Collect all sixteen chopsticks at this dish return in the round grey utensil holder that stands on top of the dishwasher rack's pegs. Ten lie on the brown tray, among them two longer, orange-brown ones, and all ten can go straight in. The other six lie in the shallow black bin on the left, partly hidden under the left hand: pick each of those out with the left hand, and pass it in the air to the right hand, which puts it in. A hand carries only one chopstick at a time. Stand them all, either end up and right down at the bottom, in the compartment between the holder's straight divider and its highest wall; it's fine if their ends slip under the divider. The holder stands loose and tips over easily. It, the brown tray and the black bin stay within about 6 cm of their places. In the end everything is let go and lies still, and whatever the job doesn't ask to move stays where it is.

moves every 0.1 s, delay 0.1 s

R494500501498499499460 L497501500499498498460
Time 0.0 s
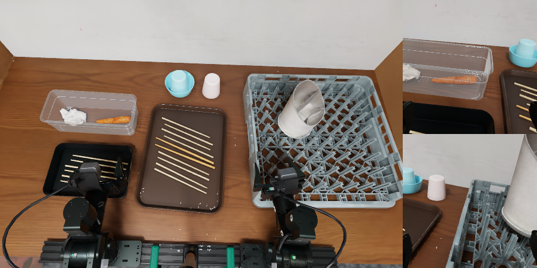C564 R557672315487507599598485514092 L435675317498515599600494503092

R489500501496497497460 L495503500497496496460
R475500503490494494460 L488507499493490492460
R465494504488492490464 L481510498490484488464
R450487506484489486476 L472508498487477482475
R443487508481489482493 L466504497486472478493
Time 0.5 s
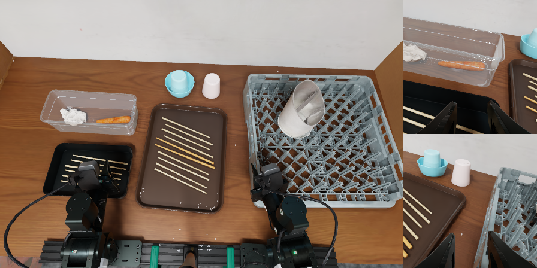C564 R544676314472524593593483532021 L432681316490527596598487514021

R437490511479488481500 L462506497485467475500
R435492514480489481500 L459507497485465474500
R431497515481488483500 L459507497485464473500
R427500514481487486500 L460507498486464473500
R425508513481487488500 L463506500487465474500
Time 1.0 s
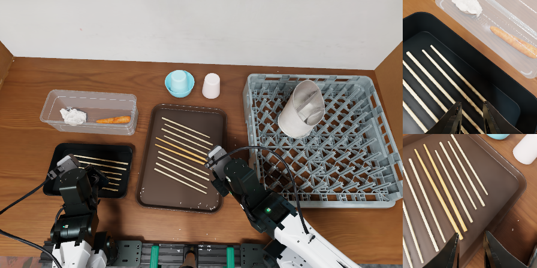C564 R515680316465566566574476563017 L418690314469561573576470558017

R422511512481486490500 L465507501487466474500
R421518510480486491500 L468509501487468475500
R420524508480485492500 L470510502487469475500
R421527507480485493500 L480519501486476479500
R423530505480485493500 L487524501486482483500
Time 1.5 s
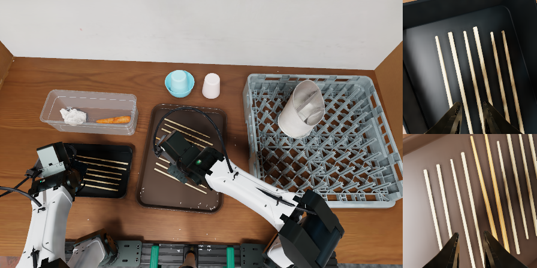C564 R486692320474590535555484582017 L404699311470589534531476592017

R440532502483487494500 L495523499489489488500
R456535500487490496500 L498517500493494492500
R475527498491494497500 L498505503498497497500
R485519498494496499500 L497498504
R489507499497497501500 L496495505
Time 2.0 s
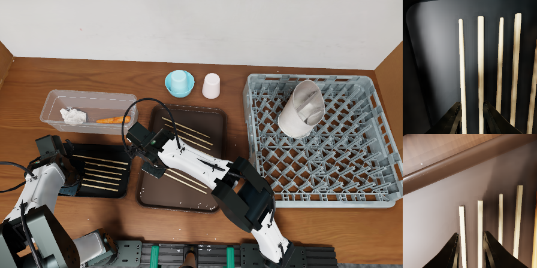C564 R469707321484598512544496590017 L403709309480597516518488598017

R490500500499498502500 L496494505
R490498500499498502500 L496494505
R491499500 L496494505
R492500500 L497496504
R492500500 L498499502
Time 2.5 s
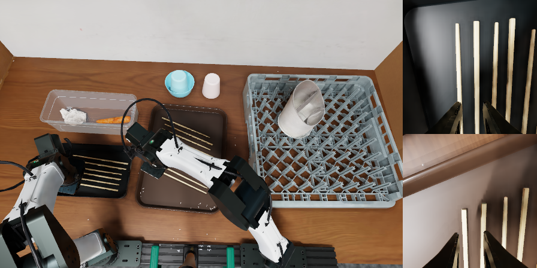C564 R469708321484598511544497590017 L402708310479596517517486598017

R494500499 L499500500
R496500499
R498500499
hold
hold
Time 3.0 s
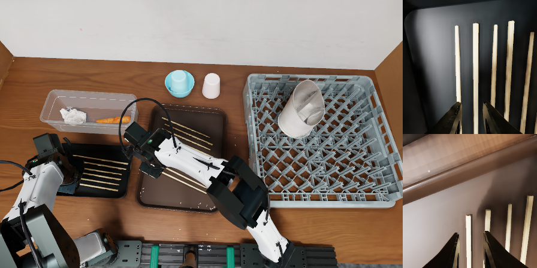C564 R467708321483598510542499591017 L402707310479596517517486598017

hold
R500505500500500499500
R499509500499500498500
R500517499497499496500
R502522498496499495500
R503522497497500495500
R504520497497500496500
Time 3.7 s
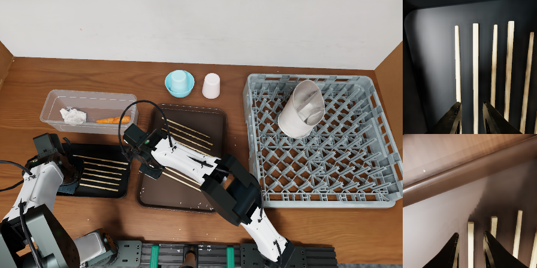C564 R467714320487599506541500591017 L402707310479596517517486598017

R503514498498500497500
R503511499499500497500
R503510499
R504509498
R504509498
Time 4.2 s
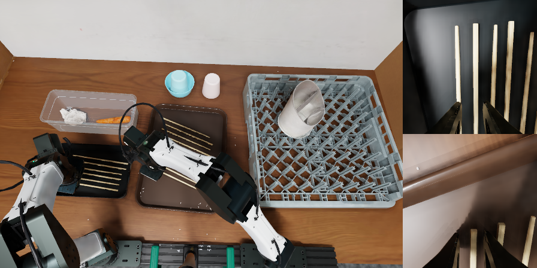C564 R467717320489599504541501591017 L402707310479596517517486598017

R504509498
R504509498
R504509498
R504509498
R504509498
R504509498
R504509498
R504509498
R504509498
R504509498
R504509498499500498482
R504509498499500498482
R506509501
R507509502499501497500
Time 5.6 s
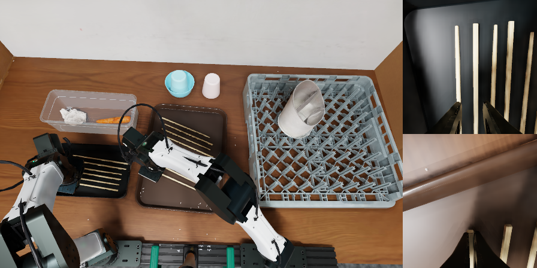C564 R466717319488599504540501591003 L402707310479596517517486598017

R507509502
R506508501
R504503501500501499497
R503497502501501500497
R501481504503501503497
R498465506506501507498
R501441511510502511498
R504416516514503516498
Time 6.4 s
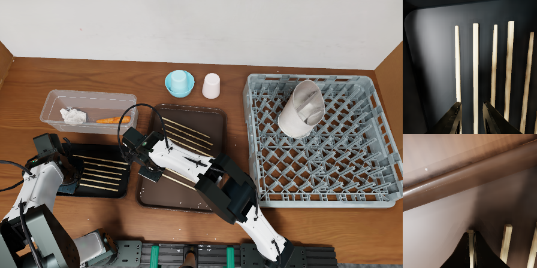C564 R467716319488599504540501591003 L402707310479596517517486598017

R516399525518506519498
R531395533520509520498
R546404536519510518497
R551412534518510516498
R551416530518510514497
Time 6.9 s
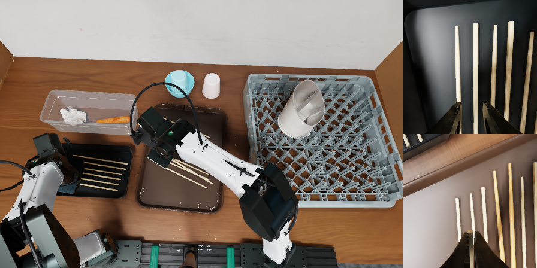C564 R475688328471593523549494587003 L402707310479596517517486598017

R550415528518509515497
R550413527518509515498
R551413525518509515497
R549413523518508516497
R547409522519508517498
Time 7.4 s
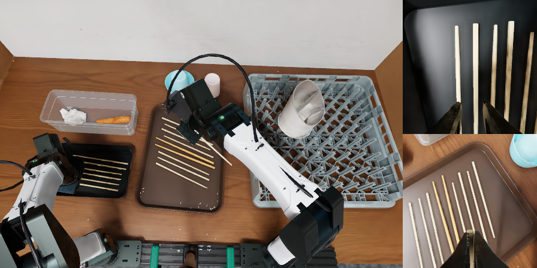C564 R496663342464582544563486577003 L402707310479596517517486598017

R546403521521507518497
R546399519522507518498
R546399517522506518498
R546399516522506517497
R547401514521506517498
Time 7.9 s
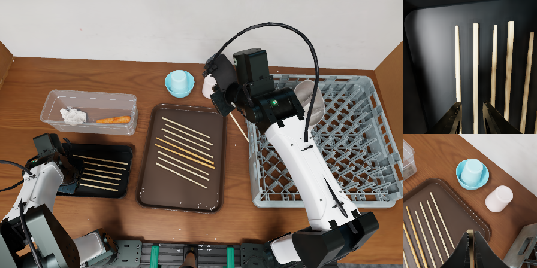C564 R515637356460565564576485563003 L402707310479596517517486598017

R548403512521506516497
R552415510520506516498
R556428511518506516497
R562441509517505517497
R565446506518505517497
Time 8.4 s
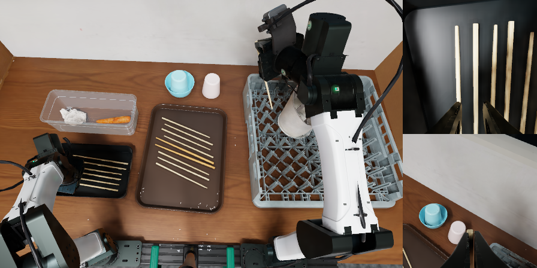C564 R540609367461540583587485548003 L402707310479596517517486598017

R566456500517503516497
R565470497514502516497
R555483494510500514497
R545488492508499513497
R526490490505498510497
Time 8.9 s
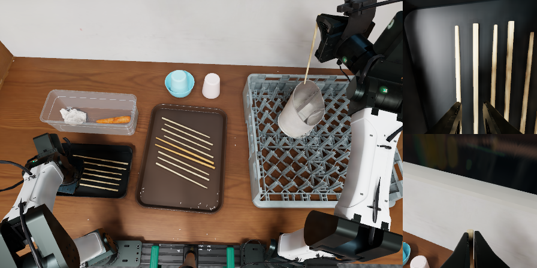C564 R571597374467512594593490534003 L402707310479596517517486598017

R516491489503498508497
R504489488502497505497
R500488488502498504497
R498488488502498502497
R498487488503499502497
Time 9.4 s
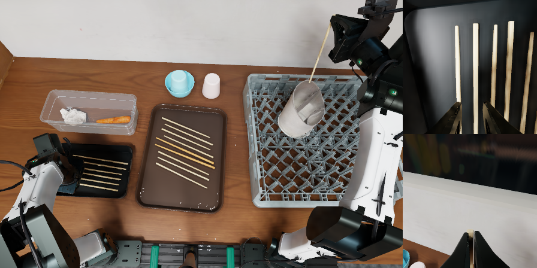C564 R578598375466508594594496535003 L402707310479596517517486598017

R498487488503499501497
R499487488
R498488488
R497488489
R496488490
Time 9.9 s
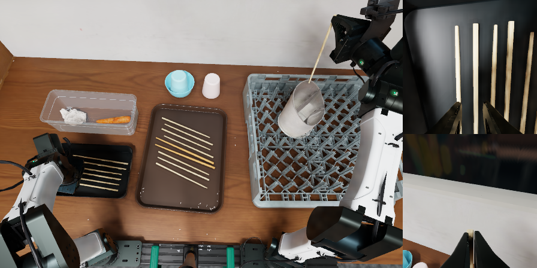C564 R578598374465508593593498536003 L402707310479596517517486598017

R497489492
R499493495
R500498499
hold
R501501502
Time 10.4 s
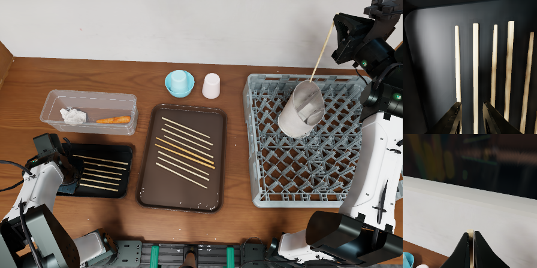C564 R577594372464506593593496536003 L402707310479596517517486598017

R501501502
R501501502
R501501501
hold
R501501502
R501501501
R501501501
R501506502 L501503499498500499500
R501511502 L501506498497500498500
R502528501 L502514495493500496500
R502539500 L503521493490500494500
R503547496 L504523492489500494500
R503552493 L504520492491500495500
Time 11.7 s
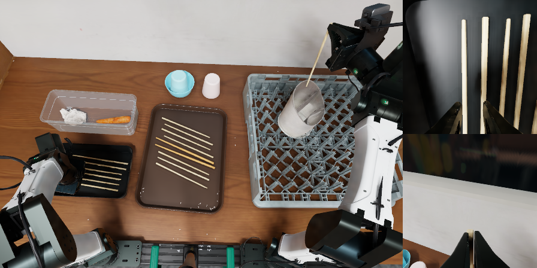C564 R578604373465505593593496536003 L402712309483598510516493598017

R503553490 L504516493493500496500
R503552489 L504516493493500496500
R502548488 L504514494494500497500
R502545488 L503512494495500497500
R500538489 L503508496496501498500
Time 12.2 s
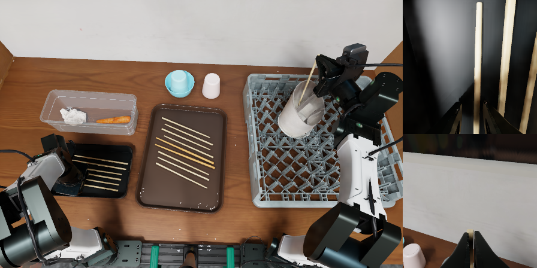C564 R581627371466505594594497534003 L404717307487599502516501599017

R499531490 L503508495496501498500
R498522492 L503508495497500498500
R499518494 L503508495497500498500
R499511496500499499514 L503508495497500498500
R498508497499499499509 L503508495497500498500
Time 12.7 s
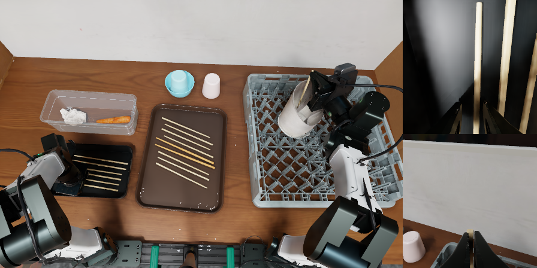C564 R582638368466505594594497534004 L404717307488599501516501599017

R498504498499499499506 L503508495497500498500
R498502498 L503508495497500498500
R498498497 L503508495497500499500
R499495497 L503508495497500499500
R499483495 L503508495497501499500
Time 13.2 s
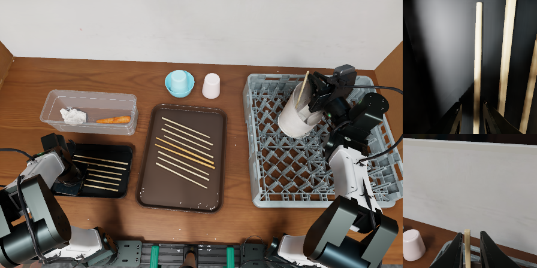C564 R582639368466506594594498535012 L404717307488599500516501599017

R500469493 L503508495497501499500
R500454492504499497500 L503508495497501499500
R499445491506499496500 L503508495497500499500
R498454492506498497500 L503508495497500499500
R498466493505498497500 L503508495497500499500
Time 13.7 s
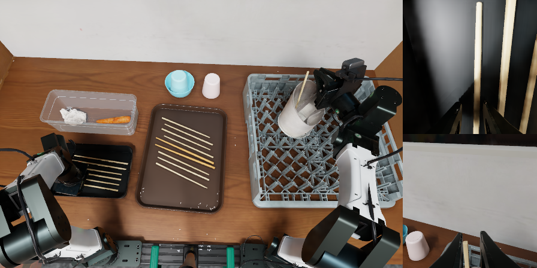C564 R583631366466508594594500534012 L404717307488599500516501599017

R498479495503498498500 L503508495497501499500
R497485496 L503508495497501499500
R497485497503499498500 L503508495497501499500
R497486497503499498500 L503508495497500499500
R497486497503499498500 L503508495497500499500
R497486497502499498500 L503508495497500499500
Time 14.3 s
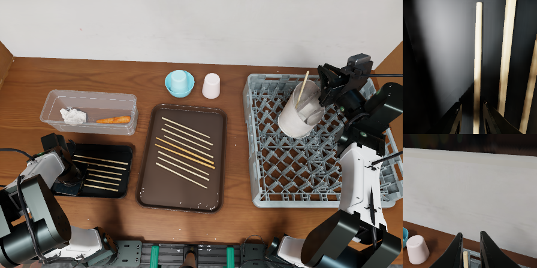C564 R583628366466507594594499535012 L404717307488599500516501599017

R497487497 L503508495497501499500
R498491498 L503508495497501499500
R499496499 L503508495497501499500
L503508495497500499500
L503508495497500499500
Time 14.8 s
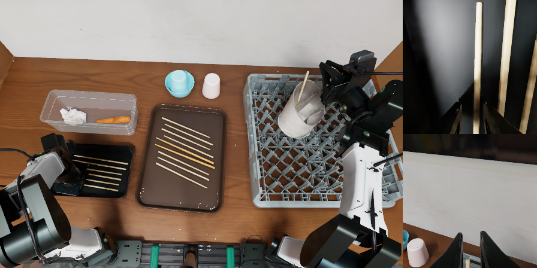C564 R582624365465505593593496535012 L404717307488599500516501599017

L503508495497500499500
L503508495497501499500
R499501500 L503508495497501499483
R497501500 L503508495497501499483
R493500498500499501500 L502502495499500500500
